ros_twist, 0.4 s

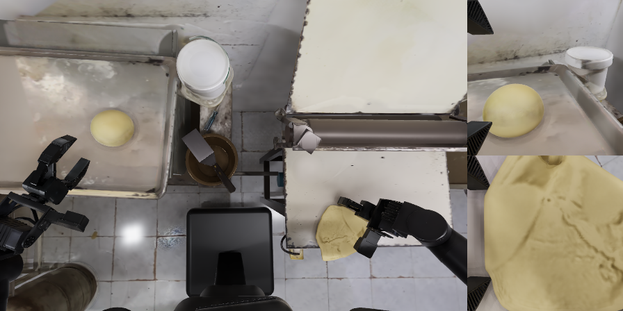R 204 -448 -12, 3 -1 -100, 49 87 0, 103. L 404 397 261, 84 -31 -46, -43 16 -89, 103. Camera 302 7 931, 11 -2 -99, 0 -100 2

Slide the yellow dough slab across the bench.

right_twist: {linear: {x: -0.014, y: 0.019, z: -0.002}, angular: {x: 0.00, y: -0.01, z: 0.08}}
right_gripper: {position: 0.103}
left_twist: {linear: {x: 0.000, y: 0.000, z: 0.000}, angular: {x: 0.00, y: 0.00, z: 0.00}}
left_gripper: {position: 0.103}
